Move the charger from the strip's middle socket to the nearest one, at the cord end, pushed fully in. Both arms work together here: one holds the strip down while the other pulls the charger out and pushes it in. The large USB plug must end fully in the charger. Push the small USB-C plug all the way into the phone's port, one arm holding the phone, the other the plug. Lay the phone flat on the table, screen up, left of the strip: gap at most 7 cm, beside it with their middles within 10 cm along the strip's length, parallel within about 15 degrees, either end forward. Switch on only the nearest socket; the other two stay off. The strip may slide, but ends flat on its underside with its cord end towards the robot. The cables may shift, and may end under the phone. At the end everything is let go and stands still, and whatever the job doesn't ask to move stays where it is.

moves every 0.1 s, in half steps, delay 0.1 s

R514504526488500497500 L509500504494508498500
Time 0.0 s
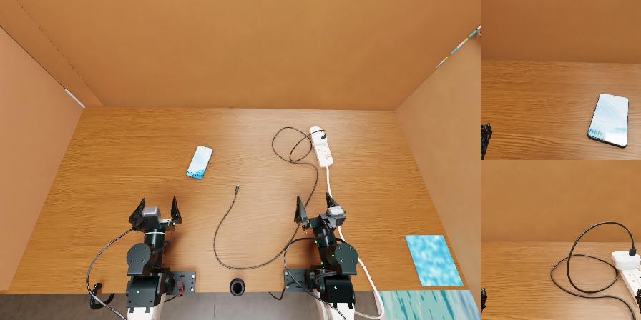C564 R563663297488499599599505512097 L437667295490504599600500510096

R528510553476500496500 L518502511490516499500
R530512559470498494500 L524500512488520499500
R525486562477492494500 L530482512492524498500
R526462569486490492500 L536464513496526499500
R526460569488492491500 L534458513498526499500
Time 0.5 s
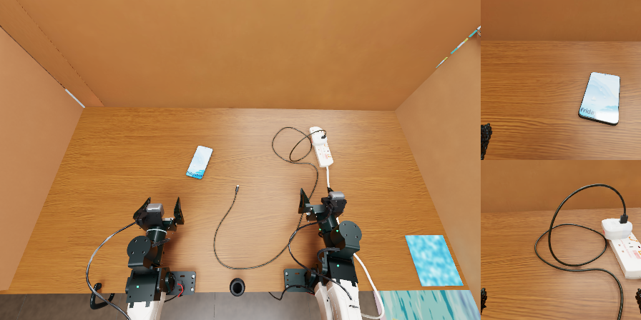C564 R570671306492522597600507507097 L439673296498517599600498502096

R527466571486492490500 L533462515498526499500
R532466576485492488500 L533464515498528499500
R534466575484494490500 L533464515498528501500
R536472575482494489500 L533462515498528501500
R539470580483494487500 L535460517498530501500
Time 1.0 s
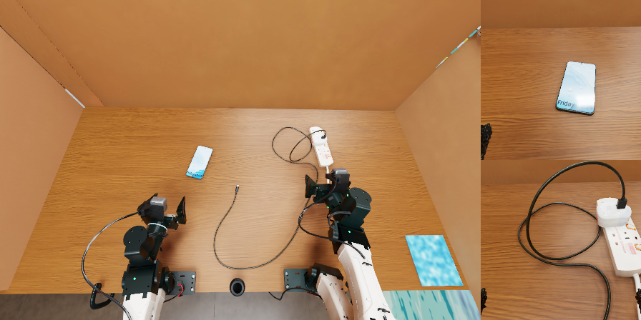C564 R576673319490544590600506508097 L444673299512526596599495489096

R538468578487494488500 L533464517498528501500
R542472579485496488500 L533468515498528501500
R545474582483496487500 L533468515496528501500
R545474580485498488500 L529468516498526501500
R551476583485500486500 L530466518498528501500
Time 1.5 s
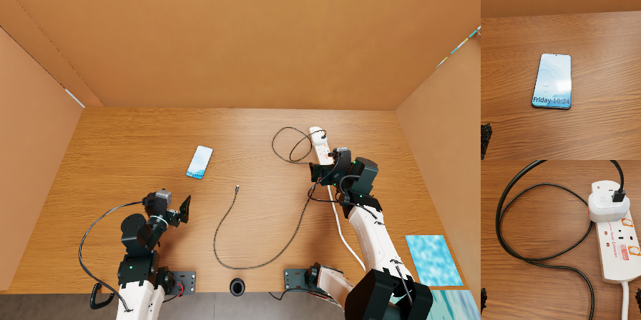C564 R582675333489562578599505510097 L449672301527534590596491475096

R554480586481500487500 L531468516496528501500
R553480582483500487500 L529468516498526501500
R553486584485500486500 L530468518498528501500
R552490586485500486500 L532468519498530499500
R546492578489500487500 L530468518500528500500
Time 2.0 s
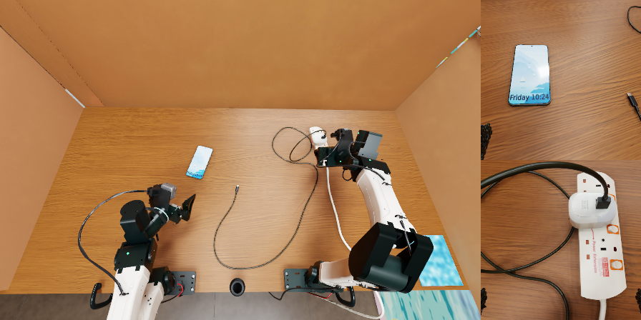C564 R589677347491577563599503511097 L454673303539543582592486463096

R535508573493500488500 L531468516498528499500
R526516567496500491500 L531468516498528499500
R521522563498500493500 L530464520502528501500
R513524553 L523466516506520500500
R507518545 L518466511510514501500
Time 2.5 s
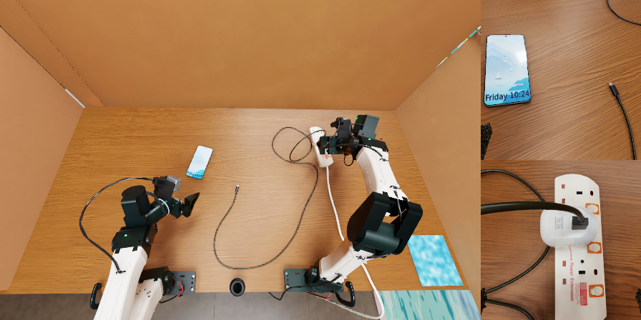C564 R596684358494583556600501509097 L457673306550550571586480453096

R502510542505498495500 L514468508510512501500
R500502541507498496500 L513468507510510501500
R500496539507498496500 L513470507510510501500
R501496537507498496500 L511470507510508501500
R503496538509500496500 L510470509510508501500
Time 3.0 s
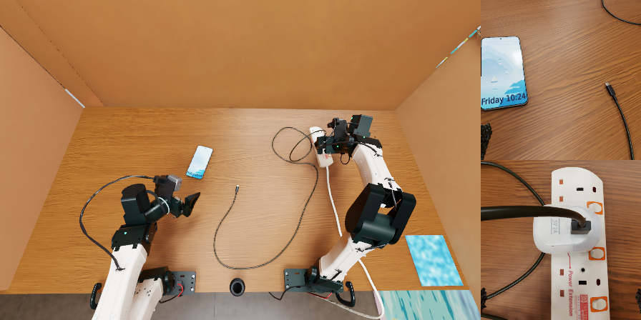C564 R595688361494584554600500510097 L458673306551549570585480451096

R501498537509500496500 L510470509510508501500
R501498537507500496500 L510470509510508501500
R500496531507500498500 L510470509508508500500
R501490529507500498500 L510472509508508500500
R501484527507500498500 L509478506508506500500
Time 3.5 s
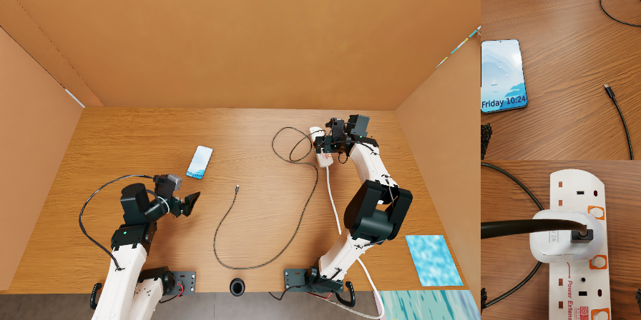C564 R595691363495584555599499510097 L458672306552548570585481450096

R501484527507500498500 L508484502506506502500
R502486525507500498500 L508484502506506502500
R500488523507500498500 L507484504506506502500
R500488523507500498500 L507484504504504499500
R500488523507500498500 L507484504504504499500
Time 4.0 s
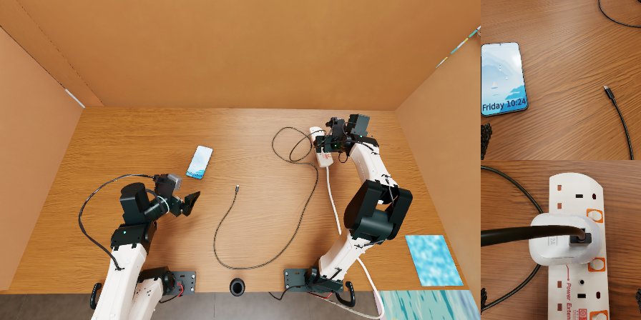C564 R596690363495583555599499510097 L458671307552548570585482450096

R500488523507500498500 L507484504504504499500
R500488523507500498500 L507484504504504499500
R501490519 L507484504504504499500
R501494513 L507484504504504499500
R500496506 L507486504
R500496506 L506490502
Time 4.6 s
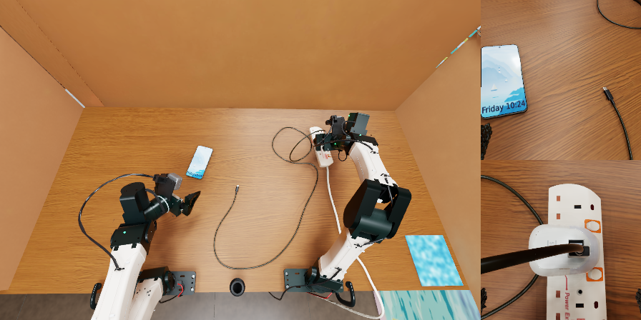C564 R595689365496582557599498511097 L459670307553547570584482449096

R500498506 L502494501
R501498504 L502496501
R501498504 L501496502
R501498504 L499496502
R501498504 L499496502
R501498504 L499496502
R501498504
R501496504
R501498502
R499498502
hold
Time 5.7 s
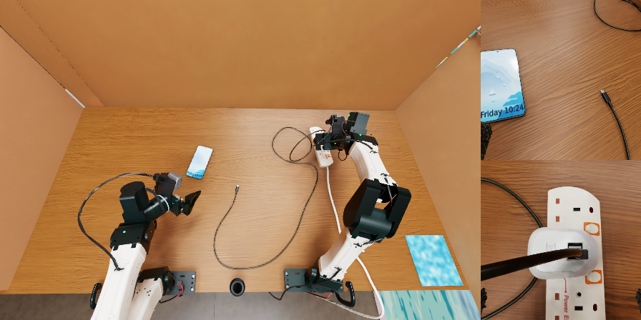C564 R596689366496582558599498511097 L459669307554547570583482448096

hold
R499514510
R501530519
R500544525
R498548522496500501500
R498540522
R498530522
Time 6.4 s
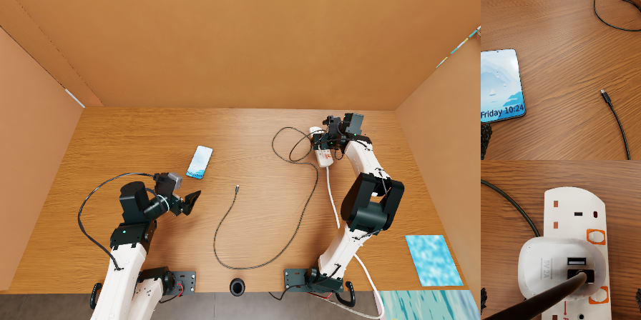C564 R596696370496582557599498511097 L459669307554547570583482448096

R500518515
R501516513
R501516513
R498516514
R498514508
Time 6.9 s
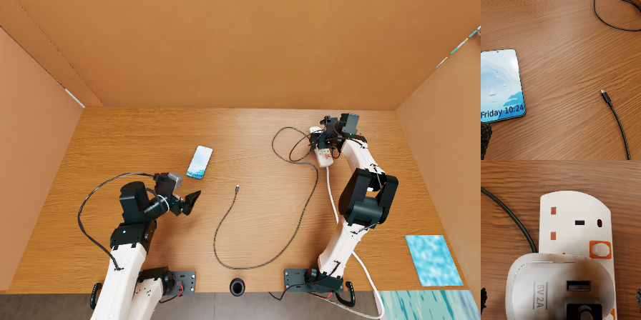C564 R596701374496582557599497511097 L459669307554547570583482448096

R498512506
R500510508
R499512510
R499516510
R498512506
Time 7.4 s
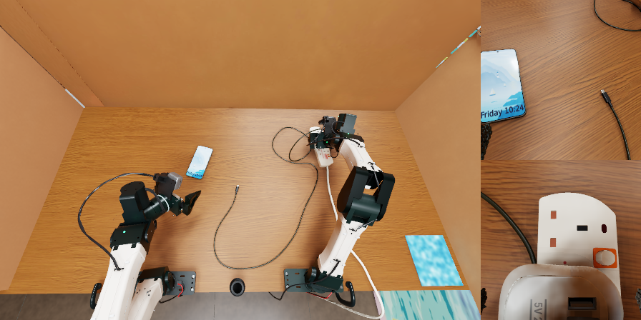C564 R595703376496582557599498511097 L459669307554547570583482448096

R499508504
hold
R499500502500500500460
R499500502500500500460
R500500500500500500476
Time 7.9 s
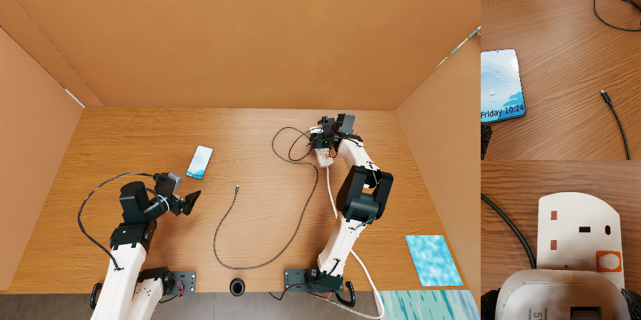C564 R595704376496582557599498511065 L459669307554547570583482448096

R500500500500500500487
R500500500500500500487
R500500500500500500487
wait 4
R492502490 L528500513498508499487
R483502479 L555502529495516497487
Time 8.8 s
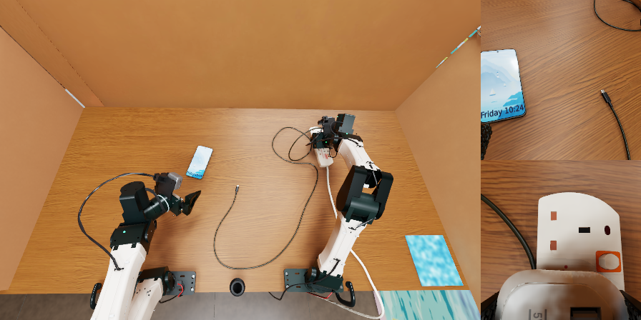C564 R595704376496582557599498511066 L459669307554547570583482447093

R475502469 L572502539493520496493
R474502466 L549504527493512496500
R468504457493498502490 L549502527491510496486
R465504452493496504490 L557502533491512496486
R459504444493496504490 L574502542491518496493
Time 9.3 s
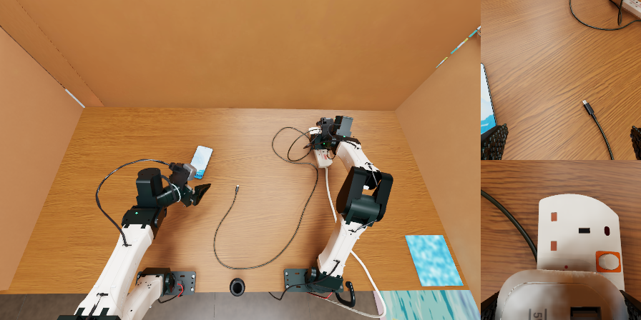C564 R593704375498581559599495510066 L471670314564548560575479437073

R464504454495496505490 L550504530491510496500
R465504452495498505490 L553502528491512496486
R464502449495498505490 L562500533491514494486
R457504443493498504490 L579502537489520493494
R465504452493498504490 L557506521491514494500
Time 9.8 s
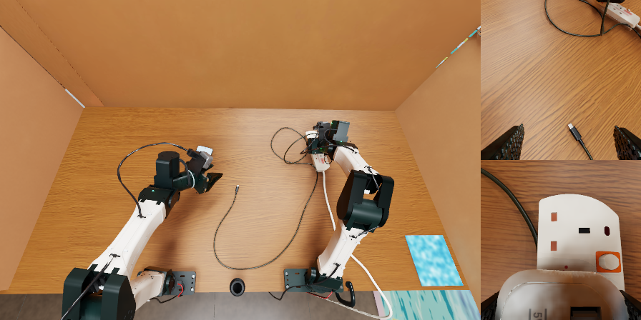C564 R589704370497581559599496511066 L483670322571549550567475430056

R467504452495498505490 L557502521491516494486
R465502450495498503490 L565502527491518494486
R461504442493496504490 L580502535489522493493
R467504452493496504490 L558510517487516495500
R469502453495498503490 L558508517487518495486
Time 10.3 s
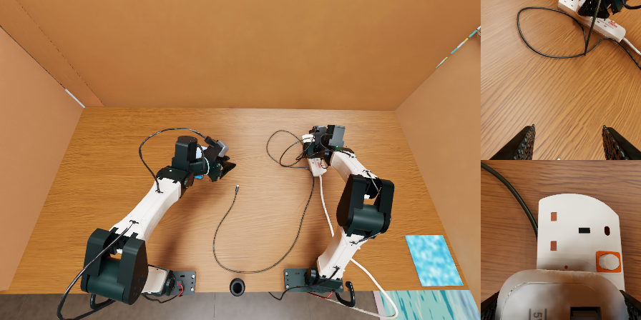C564 R584704365496581559599496512066 L496670330578549539557470423042

R466502448 L567506521487520495486
R460502440495498505490 L583506532489524493493
R467502450495498505490 L560510516491518496500
R469502453495498505490 L558512515491518496486
R468502448495498503490 L565510519491520496486
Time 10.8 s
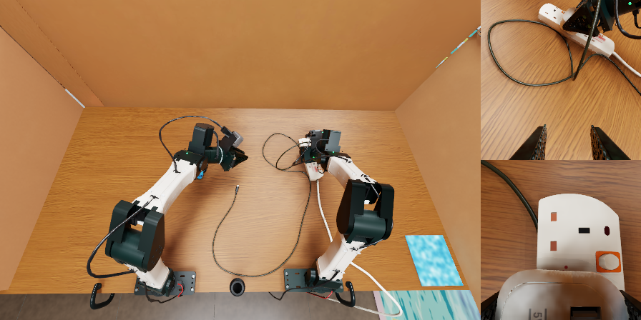C564 R580704360496581559599496513066 L507670337583548527547464420025

R463502443495498503490 L578512526491524496493
R460502440495496503490 L581524521491524496486
R458502438495498503490 L584528520491522496486
R464502441495498503490 L571528512493518496500
R462502439 L570536510493516496500
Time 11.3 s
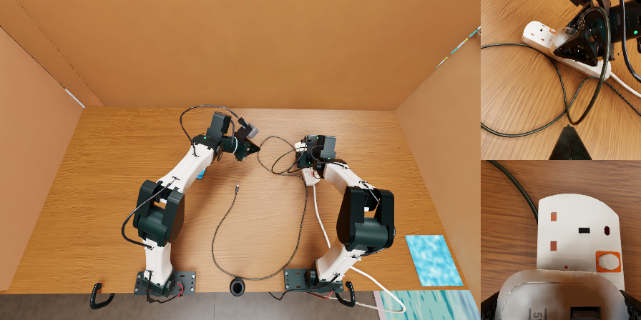C564 R573704353495581558599496515066 L523673345587547513535459416000

R463502437 L572542508493516496500
R467502444 L557540504492512498500
R466502442497498503490 L557554496490510499500
R464502439 L561560495492508500500
R469504443 L551550495492504500500
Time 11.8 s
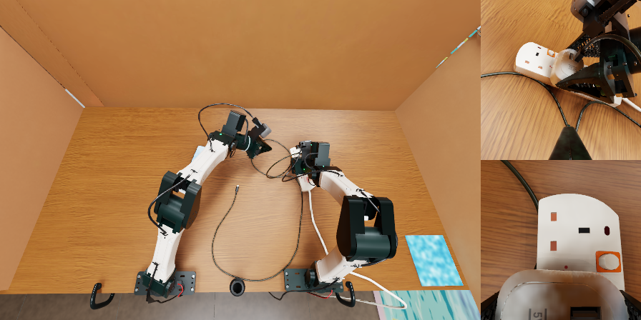C564 R568704347494581559599496516066 L533679348589545507528458414000

R469504444 L550558490491502502500
R472502447 L545556493491500502500
R471504445495500503490 L544556497493498502500
R479504455 L530550495493498504500
R488502466 L526546496493496504500
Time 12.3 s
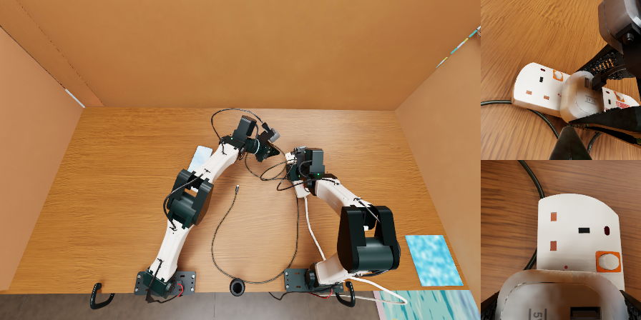C564 R563704341493581558598496517066 L542687347590544503525457413000

R493502469 L525540500495496503500
R495502472 L525538500495496503500
R495502472 L524540496493498504500
R495502472 L522540493493498504500
R495502472 L520536495495496503500
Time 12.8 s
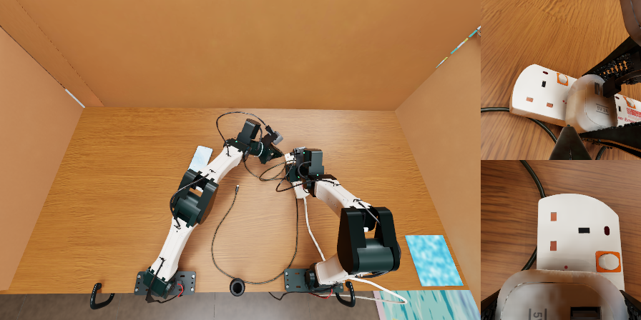C564 R562704340493581558598496517066 L546691347590544503525456414000

R495502472 L519536497495496503500
R495502472 L518538494493496504500
R495502472 L514542493492498506500
R497502479 L512534495495498505500
R499502487 L509526496495498505500
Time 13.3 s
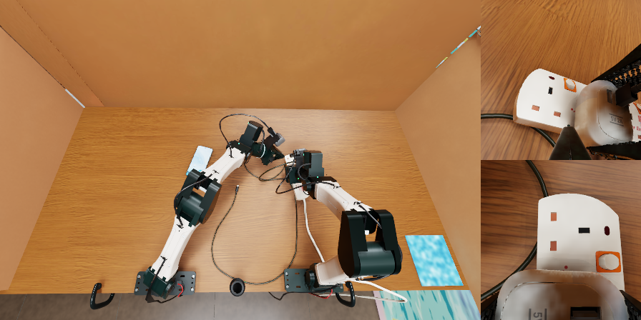C564 R562704338493581558599497517066 L548694348590544503525456414000

R500502494 L507520496495498503500
R500502494 L507522496495498503500
R500502494 L506526493495498505500
R500502494 L506524493495498505500
R500502494 L506524493495498505500
R500502494 L506524493495498505500
R500502494 L506524493495498505500
R499502496 L508524494495498505500
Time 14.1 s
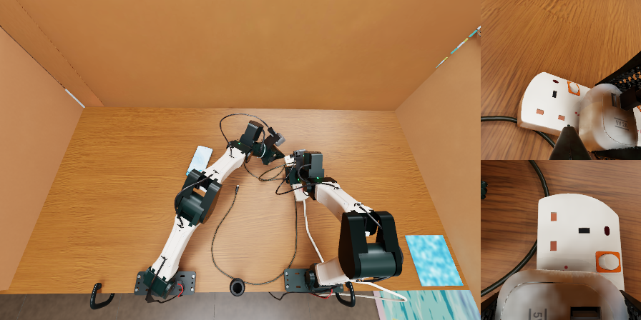C564 R562704337493581558599497516066 L548694348590544504525456414000

L506522493495498503500
L503518495495498503500
L501512498
L501512498
L501510498
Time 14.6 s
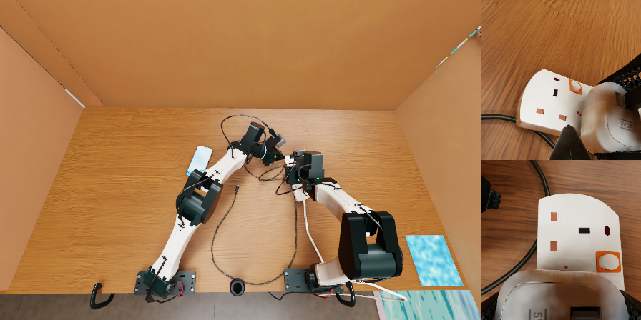C564 R561704337493582557599497516066 L549695347589545503526456414000

L501510498
L501510498
L501510498
L501510498
L501510498
L501508498
L501504498
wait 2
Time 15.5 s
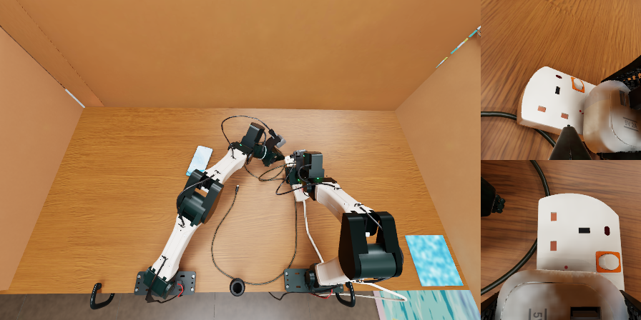C564 R561704337493582557599497517066 L549697347589546503527455415000

hold
L514508493
L530516487501500498500
L541524484
L542532480
L530534487498500499500
R500500500 L521528497
L511522505
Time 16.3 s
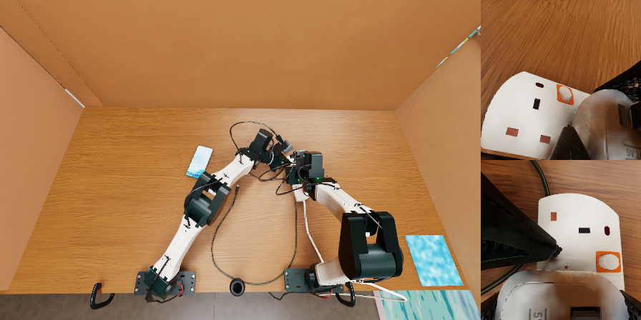C564 R561704337493582557599497517066 L557702343589545502525455414000

L509520506
L499536502497496505500
L490560497493494513500
L487566495490494514500
R501480513508500500490 L480592491487492519500
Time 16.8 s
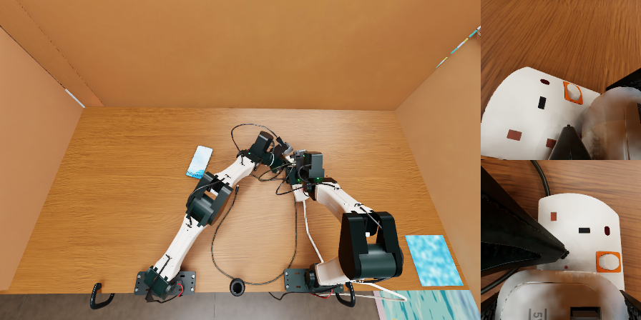C564 R561704337493582557599497517066 L558705343589545502525454415000

R498462522514500502490 L473620485481490526500
R498460524514500502490 L471624484481490526500
R497442536522500502490 L472622487483490525500
R498422549531500502490 L472620487483490525500
R497402559537498501490 L473622485483490525500
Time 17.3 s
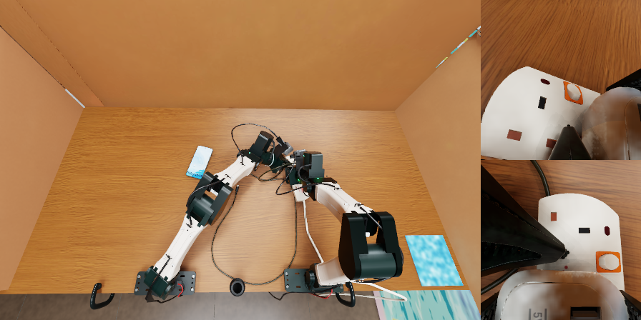C564 R561704337493582557599497517066 L558705343589545502525454415000

R497384569543498503490 L473620485483490525500
R495386569543498503490 L471620486483490525500
R495386569543498503490 L473620485483490525500
R495388567543500503490 L471620484483490525500
R495388567543500503490 L471620484483490525500
R495386544536498503490 L472622482483490525500
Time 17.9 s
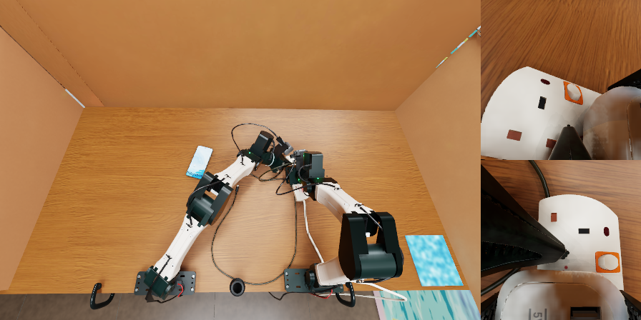C564 R561704337493581558599497517066 L558705344589545503526454415000

R494384521531498502490 L472622482483490525500
R492382506526496503490 L479592486487492517500
R492404490518496503490 L486564492493494513500
R495454486504498499490 L487558493493496511500
R497476479499498498490 L495532497497498505500
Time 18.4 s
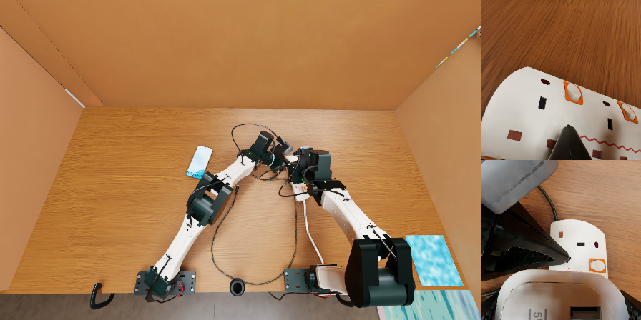C564 R561691335490577563598498518066 L558705344589545502526454415000

R497476472499498496490 L502504501502500499500
R497472481501498496490 L504496501503500497500
R497472479501498496490
R500478475499498496490
R500478485
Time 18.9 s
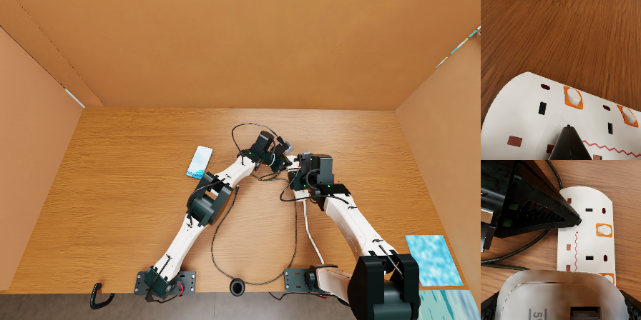C564 R560690326490582556598499519066 L559704344590544503525455414000

R501486496507500498490
R505498497505500497490 L498504499
R508506500 L498506499
R510504511507502498490 L499506498
R510500517509502496490 L498504499
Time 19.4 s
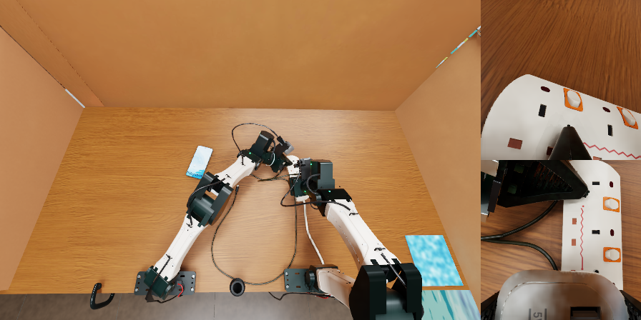C564 R560692321489584553598499521066 L559704344590544503525455414000

R508494518511502497490 L498506499
R510498517509504496490 L499506498
R512502518507504498490 L498506499
R513498520507504498490 L499506498
R513500520507504498490 L499506498
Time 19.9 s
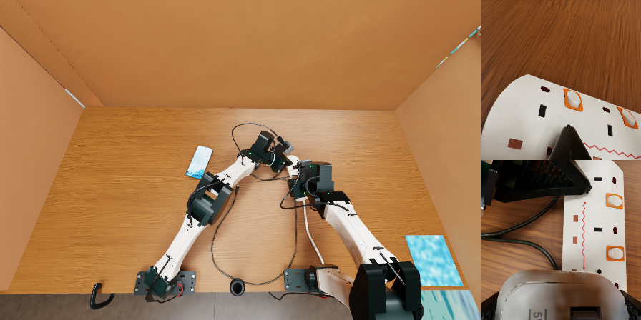C564 R560694321489583554598499521066 L559704344590544503525455414000

R515504520507504496490 L498506499
R514506518505504497490 L499506498
R512504516505504497490 L499506498
R510498517505504497490 L499506498
R510496517505504497490 L499506498
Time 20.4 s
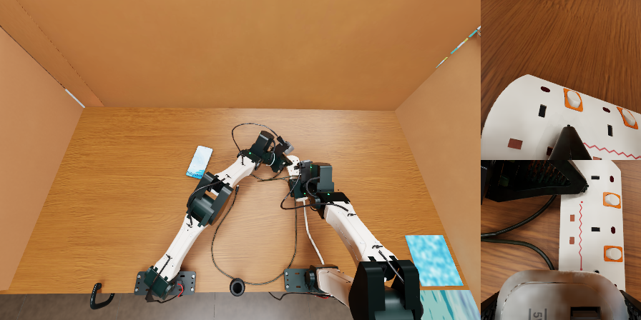C564 R561695321489583555598499520066 L559704344590544503525455414000

R510494519505504497490 L496506499
R510494519505504497490 L496506499
R510494519507504496490 L498504499
R510494519507504496490 L498504499
R510496519505504495490 L498504499
R510494519505504497490 L498504499
R510494519505504495490 L498504499
R510494519505504495490 L498504499
R510494519505504495490
R511494519505504495490
R511494519505504497490
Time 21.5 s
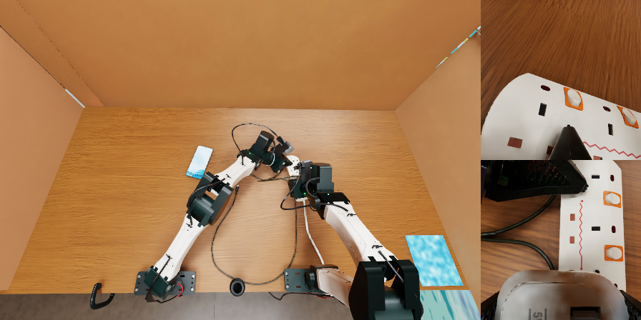C564 R561696321489583555598499520066 L559704344590544503525455414000

R510492519505504497490
R510490519507504496490
R510490519507504496490
R512494518507504496490
R514498516505504497490
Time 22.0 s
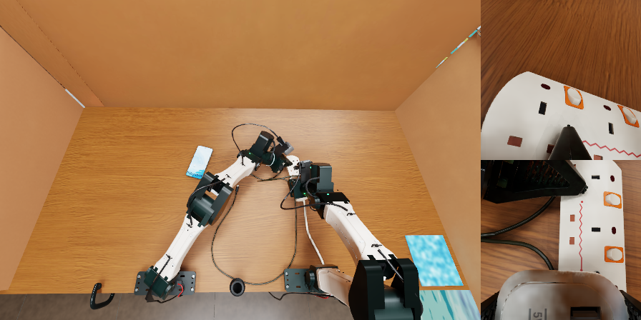C564 R561696321489583555598499520066 L559704344590544503525455414000

R517504515505506497490
R519508513503506497490
R515508512503506497490
R512504511
R512500511
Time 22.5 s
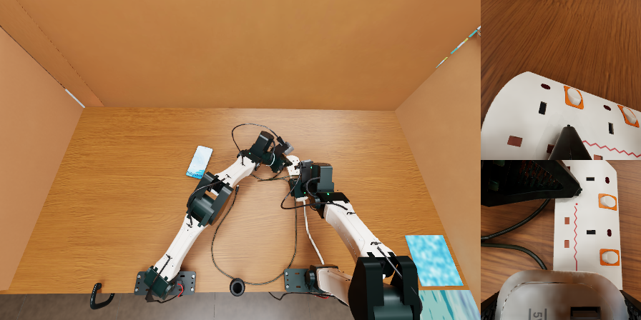C564 R562696322490582556598499519066 L559704344590544503525455414000

R512500511
R512498511
R512500511
R512500511
R512498511
R512500509
R512500509
R512498511
R512498511503504497490
R512498511503504497490
R512498511503504497490
R512500511503504497490
R513500512503504497490
R512500511503504497490
R512500511503504497490
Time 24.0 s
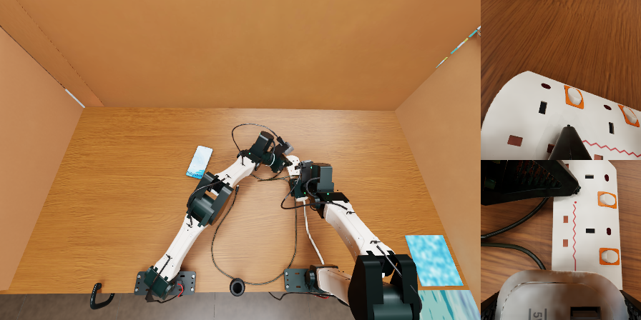C564 R562697322490582556598499519066 L559704344590544503525455414000

R510502509503504497490
R510502509
R510502509
R511502507
R511502507
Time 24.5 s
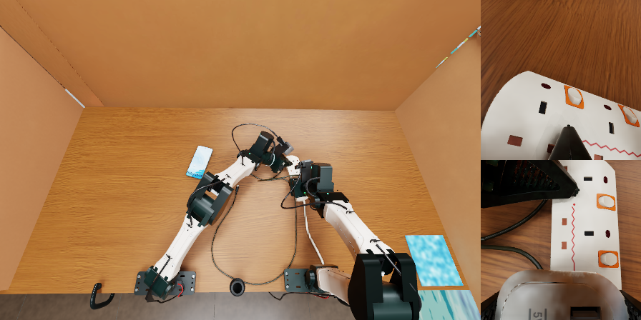C564 R562697322490582556598499518066 L559704344590544503525455414000

R511500507
R509500506
R509500506
R509500506
R509500506
R509500506
R507502504
R505500503
R504500501
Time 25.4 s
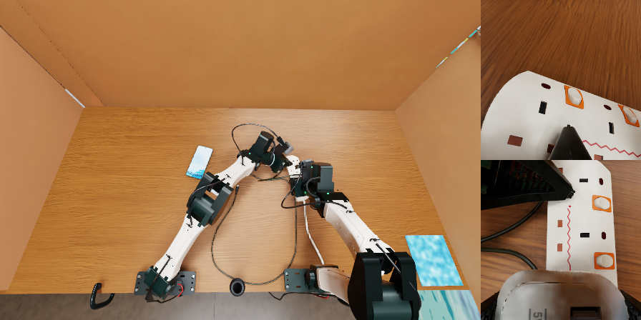C564 R563697323491582557598498517066 L559704344590544503525455414000

hold
hold
R504502501
R506504502
R504504501
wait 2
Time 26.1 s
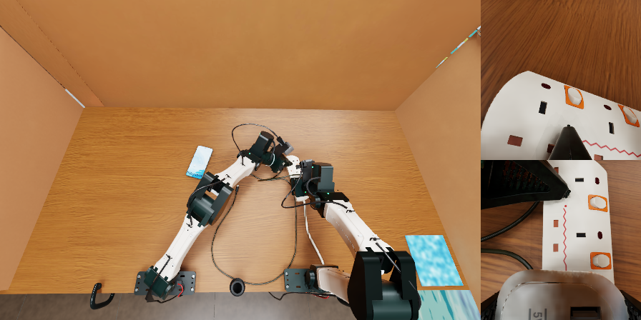C564 R564698323492582557599498517066 L559704344590544503525455414000

hold
R500504500
R500510500
R501514498
R501514498
R499512496
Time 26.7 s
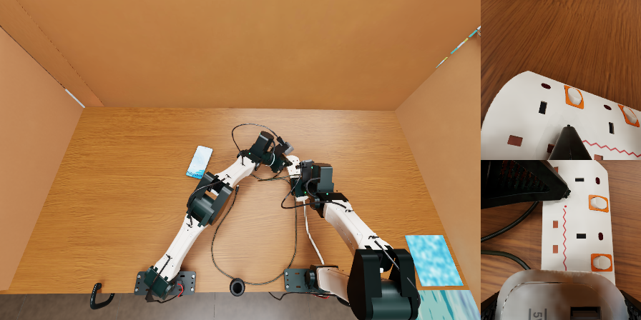C564 R564699324492581558599498517066 L559704344590544503525455414000

R499508496
R499506496
R499504496
R499506496
R499504496
R499504496
R499504496
R499504496
R499504496
R499504496
R499504496
R499504496
R500520492496500501490 L494526498497498505500
R500536485492500500490 L486550496491496510500
R501548480488500499490 L488548497491496510500
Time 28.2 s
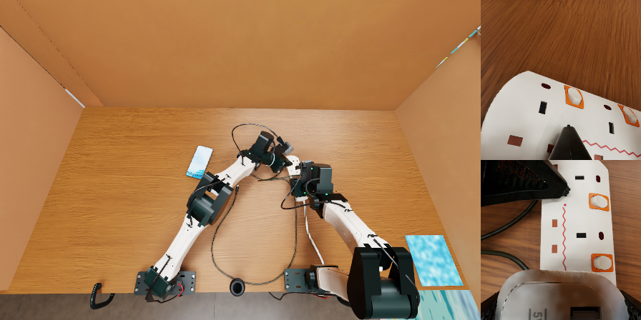C564 R564700324492581558599498517066 L559704344590544503525455414000

R500554475485502500490 L489548495493496511500
R501546473485502500490 L490546497493496511500
R500550467482502499490 L490548497493494511500
R502552461480500499490 L490546499493494511500
R500550459480502499490 L488548499493494511500
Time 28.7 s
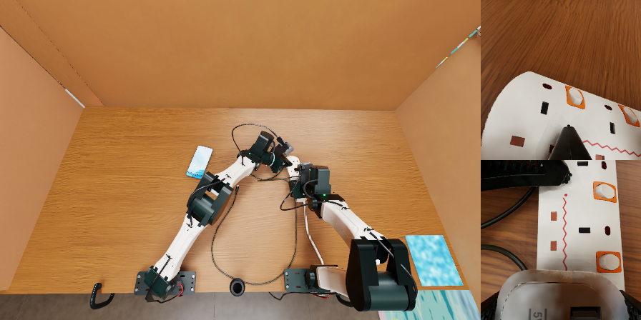C564 R564704323492582556599498517066 L559704343590544502525454415000

R502554453477502500490 L488546499493494511500
R501560449473502499490 L488546499493496511500
R502564445473502499490 L488546499493496511500
R503568441471502499490 L490546499493494511500
R502572435468502498490 L490546499493494511500
R502578430465502499490 L490546499493494511500
R502576430465502499490 L490546499493494511500
R501576432467502500490 L490546499493494511500
R501556449475502500490 L492536500496496509500
R502544461482500499490 L494528500497496505500
R501536471485500500490 L495520503
R499536471485500500490 L496522501497498505500
R500528477488502499490 L496516501499498504500
R501522482492500500490 L497512503
R499518487494500500490 L497510503499498502500
R501514490 L499508504
R500510494496500501490 L499506504
R498506499500500500490 L501502504502498501500
R499502502 L501500504
R498498506502500501490 L501498504
R498498506 L501498504
R498498506 L501498504
R498498506 L501498504
R498498506 L500498506
R498498506 L500498506
R498498506 L500498506
R499498504 L501498504
R499498504 L500498506
R499498504 L501498504
R499498504 L501498504
R499500504 L501498504
R499498504 L499498504
L499498504
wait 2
R499498502500500500527 L487472503
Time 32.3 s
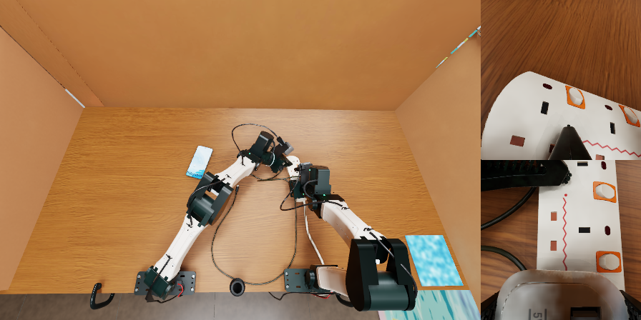C564 R564704323492582557599498517066 L559704344590544503525455415000

R500500500500500500527 L470446503
R500498500500500500517 L471442499
L460418502
L453392506509500496500
L463388509512500493500
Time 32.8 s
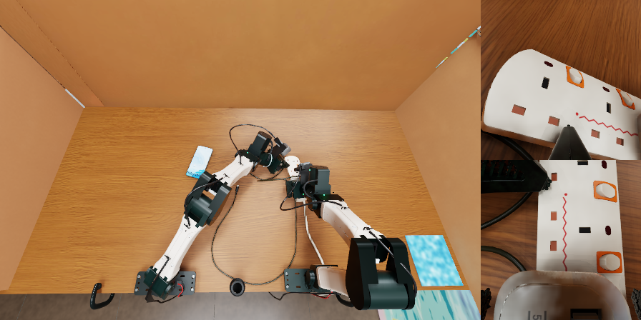C564 R564704323492582557599498517091 L554705342587549501529450418000

L455374515518498492514
L441376512519494497508
L446390509517494498500
R502474486 L436402515518488501508
R506450470 L427416512517486506512
